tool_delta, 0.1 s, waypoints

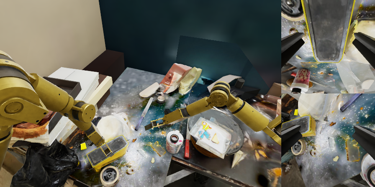R 62 701 523, -61 76 22, 74 45 49, 91. L -168 772 448, 21 96 16, -58 -1 82, 89. Camera 879, 0 66 75, 100 0 0

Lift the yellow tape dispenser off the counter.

R500499500500499500501 L502500503500500500502
